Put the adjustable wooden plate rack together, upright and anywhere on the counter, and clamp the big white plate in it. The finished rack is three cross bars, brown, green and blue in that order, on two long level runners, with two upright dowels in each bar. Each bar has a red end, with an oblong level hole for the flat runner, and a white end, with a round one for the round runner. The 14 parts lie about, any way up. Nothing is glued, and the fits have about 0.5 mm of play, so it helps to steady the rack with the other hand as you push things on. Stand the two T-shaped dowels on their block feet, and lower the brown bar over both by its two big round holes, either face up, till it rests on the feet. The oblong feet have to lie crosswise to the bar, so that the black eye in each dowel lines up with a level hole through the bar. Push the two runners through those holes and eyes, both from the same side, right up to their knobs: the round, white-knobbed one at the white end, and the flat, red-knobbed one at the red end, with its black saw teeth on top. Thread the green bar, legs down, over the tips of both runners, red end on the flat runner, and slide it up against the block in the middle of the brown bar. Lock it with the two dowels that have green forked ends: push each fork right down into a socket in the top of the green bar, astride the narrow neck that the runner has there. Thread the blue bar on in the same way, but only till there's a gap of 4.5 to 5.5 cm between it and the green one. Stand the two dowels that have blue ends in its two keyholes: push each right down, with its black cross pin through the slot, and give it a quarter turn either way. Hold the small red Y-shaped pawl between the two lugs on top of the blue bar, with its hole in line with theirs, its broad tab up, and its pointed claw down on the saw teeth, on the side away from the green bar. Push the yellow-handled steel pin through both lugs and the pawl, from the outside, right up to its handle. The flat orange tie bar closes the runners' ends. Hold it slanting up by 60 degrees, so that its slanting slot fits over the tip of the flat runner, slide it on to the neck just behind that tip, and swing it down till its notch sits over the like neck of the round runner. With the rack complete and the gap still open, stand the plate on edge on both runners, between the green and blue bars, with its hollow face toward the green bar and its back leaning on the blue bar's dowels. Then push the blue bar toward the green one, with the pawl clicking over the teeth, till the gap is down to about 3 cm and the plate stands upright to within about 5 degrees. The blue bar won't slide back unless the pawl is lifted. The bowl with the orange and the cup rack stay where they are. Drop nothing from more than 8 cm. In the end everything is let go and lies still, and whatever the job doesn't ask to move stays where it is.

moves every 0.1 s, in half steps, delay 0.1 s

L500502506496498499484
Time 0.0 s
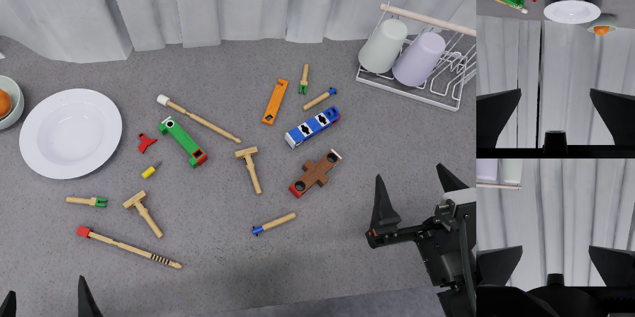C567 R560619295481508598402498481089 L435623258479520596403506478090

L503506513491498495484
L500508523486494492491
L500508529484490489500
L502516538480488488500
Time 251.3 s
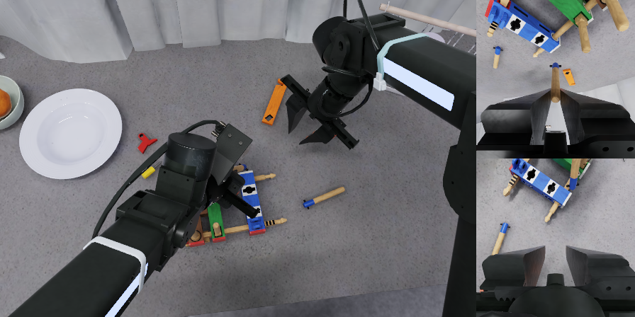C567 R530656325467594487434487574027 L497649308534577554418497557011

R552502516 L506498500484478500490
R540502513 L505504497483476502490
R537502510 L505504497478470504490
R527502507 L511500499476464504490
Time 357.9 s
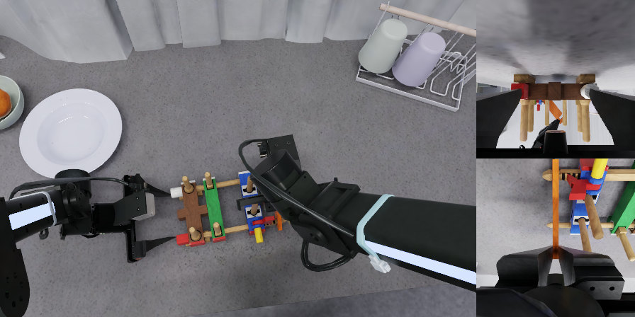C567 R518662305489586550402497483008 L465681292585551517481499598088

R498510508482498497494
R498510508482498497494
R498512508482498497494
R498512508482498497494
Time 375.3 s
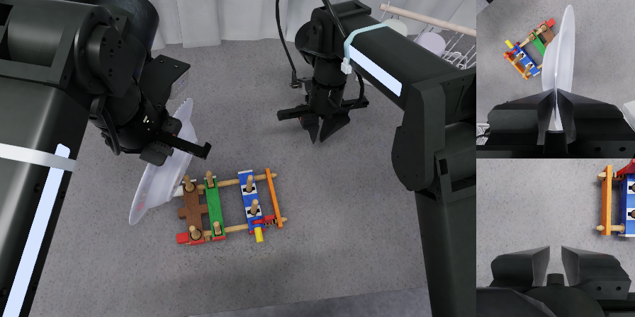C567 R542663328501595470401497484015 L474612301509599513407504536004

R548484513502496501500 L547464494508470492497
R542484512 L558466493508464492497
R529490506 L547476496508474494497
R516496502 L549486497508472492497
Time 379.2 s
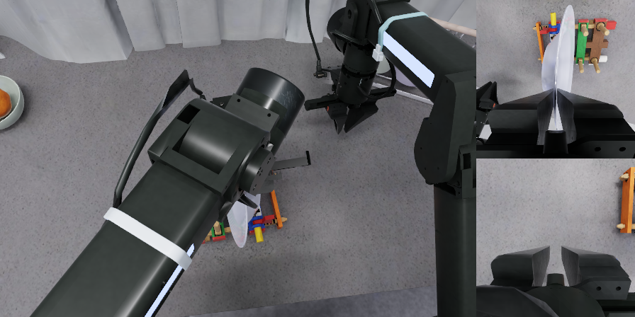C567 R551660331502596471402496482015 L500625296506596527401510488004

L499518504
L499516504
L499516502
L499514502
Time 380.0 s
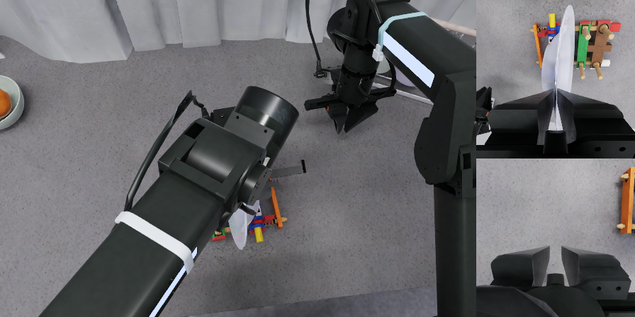C567 R551660331502596471402496482015 L499631296506596528401510488004

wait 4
L502502501
L504504499499500504497
L506508500498500506497
L506512502498500508497
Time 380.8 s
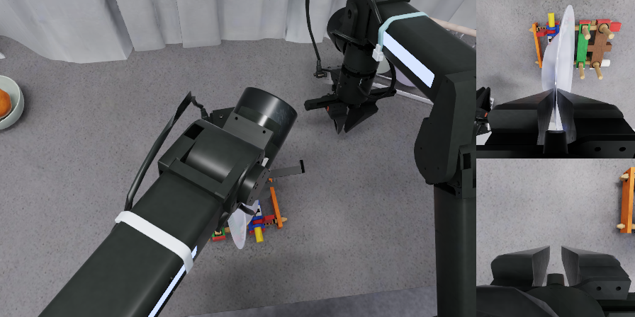C567 R551660331502596471402496482015 L500632297505596528401509488004

L506516502497500510497
L504516501497498510497
L502516501498498508497
L502514501498498506497
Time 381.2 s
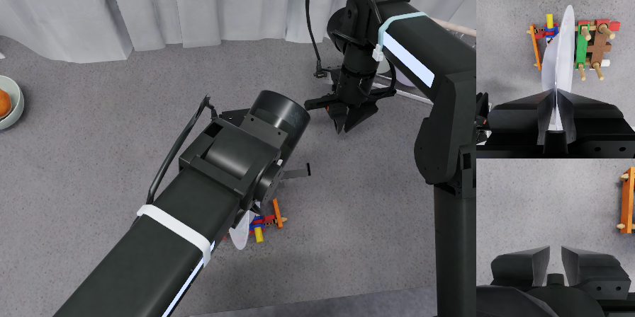C567 R551660331502596471402496482015 L501634297501596527401504489004

L502516501498498506497
L501518502498498506497
L501522502
L500500500500500500497
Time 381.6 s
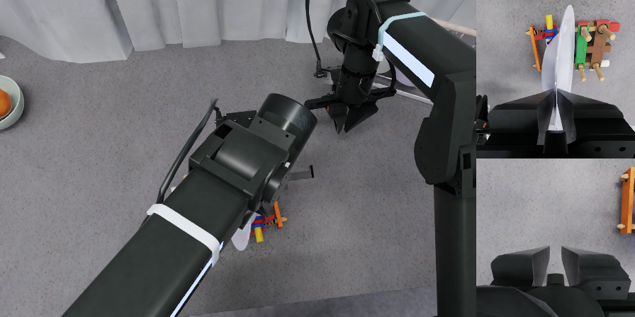C567 R551660331502596471402496482015 L502635296500596527401503489004

L500500500
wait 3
L500506500
L500508500
L499510502499498502497
L499512502
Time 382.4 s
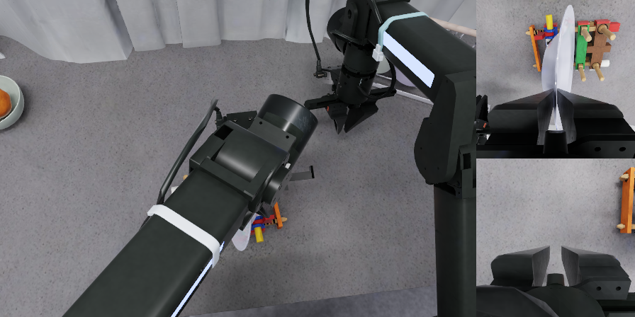C567 R551660331502596471402496482015 L502635296500596527401503489004

L499516502
L499518502
L500500500500500500497
hold
hold
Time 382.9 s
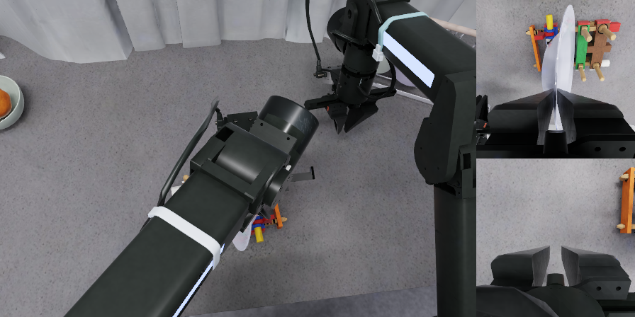C567 R551660331502596471402496482015 L502635296500596528401503489004

hold
R493504496499508502500 L500504500500500500525
R488506490499514504500 L500504500500500500525
R479508486497526503500 L499504498498500501518
R473510484496532505500 L498504493
R468512481495538505500 L499490489
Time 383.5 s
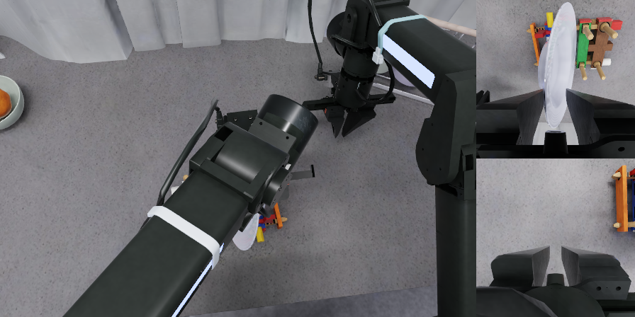C567 R549661328497595469400495495015 L502635297500596528401503489027

R467514478495542505500 L499474487
R465514478495544505500 L496458484502504499500
R464514480495544505500 L492446483505506497500
R464512480495544505500 L485452487507514496540
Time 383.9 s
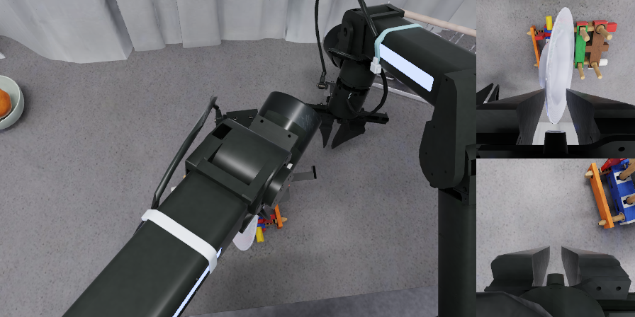C567 R543664322486593467402493520015 L501628295501596529401504490027

R464514480495544505500 L478466490508522494540
R464512480495546505500 L470488496513530491540
R466514482495546505500 L470502502518536488530
R466514482495544505500 L471512507520542487518
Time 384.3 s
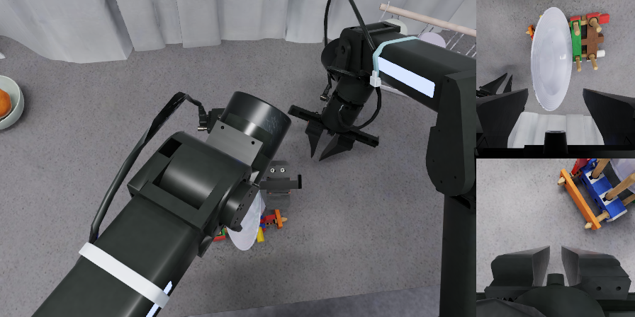C567 R537666317475591467412492546015 L495625293510594534401509505083

R466514482495544505500 L475514510522544487507
R464512482495544505500 L475518510525544486500
R466512482495544505500 L475520508525542486500
R466512482495544505500 L475524508523544486500
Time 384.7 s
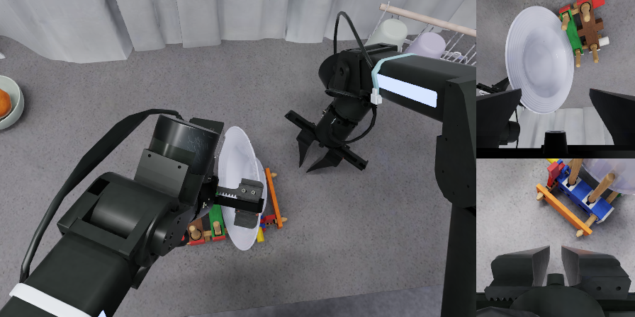C567 R531669312465589471427493568015 L488630293526588540406514530088

R465514484495544505500 L477524508525544486500
R465514484495544505500 L475530508525544486500
R465512484494544507500 L476530506525544486500
R467512485494546507500 L476536506525546486500
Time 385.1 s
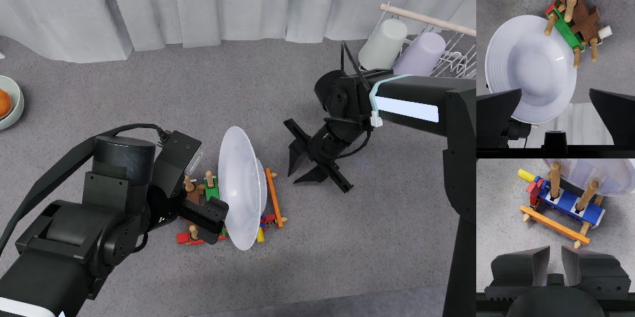C567 R525671306456587478447495585015 L481637293542580542417516553088

R467512485495546505500 L476542504525546486500
R467514485495544505500 L474546503525546486500
R464512486495542505500 L474546503525546486500
R467518491495536505500 L475552501525546486500
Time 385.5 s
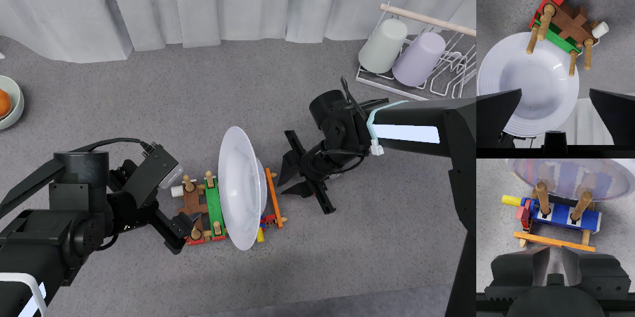C567 R519674302449585486471498596015 L474647293558572538434515574088

R469522493496530505500 L476556497525544486500
R482514497499520504500 L490528499518530488500
R485518500499512502500 L489526501518530488500
R484524500498508501500 L483538502520534487500
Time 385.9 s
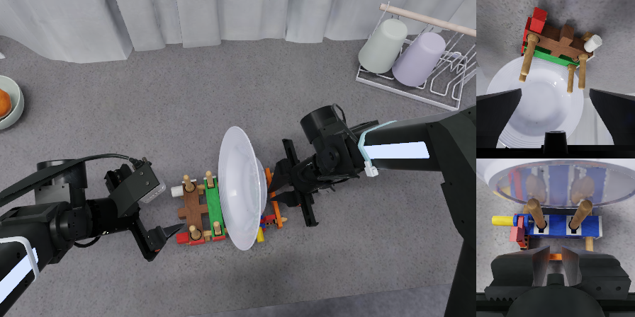C567 R514677300446584492484499599015 L469656293569564532451509587088

R488522497 L485536494511524489500
R490518497 L488536492511526489500
R490516497 L485540500516530486500
R492514498 L489534495511522489500
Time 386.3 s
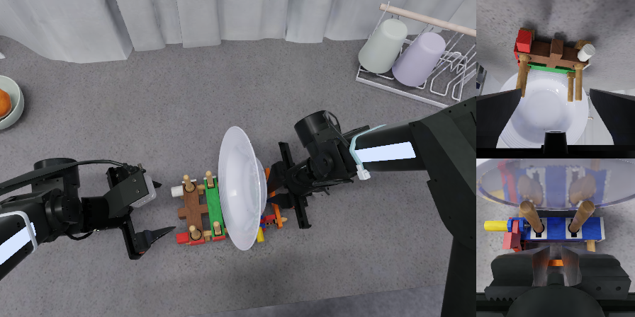C567 R512680300446584492485500599015 L464666293577559525466504594088

R496508499 L494532490510520488500
R498506499 L499530498511520489500
R496506499 L498536493508516488500
R498506499 L502528492505512489500
